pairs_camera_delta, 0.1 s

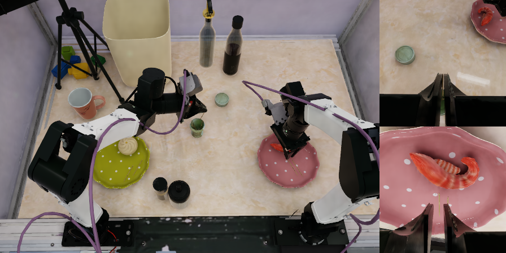R 312 85 986, -1 44 90, 91 -37 20, 12. L 42 -56 933, 93 -9 36, 27 84 -48, 1. Camera 953, -1 -48 -88

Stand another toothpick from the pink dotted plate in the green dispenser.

R: position x=+0 y=+2 z=-2 rotation rx=-0.5 ry=+0.0 rz=+0.0 grip=-1 | L: position x=+0 y=-2 z=-2 rotation rx=+0.5 ry=-0.1 rz=-0.2 grip=-1
